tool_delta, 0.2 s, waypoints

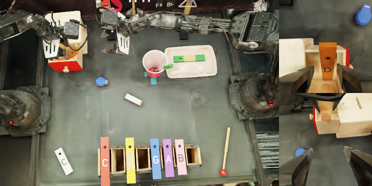R -140 692 397, -82 57 -5, -7 0 100, 59. L -295 736 392, 22 98 4, 7 3 -100, 39. Camera 854, -1 96 28, 100 1 0

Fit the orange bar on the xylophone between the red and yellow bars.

R500500500500500500501 L497503511499499498499
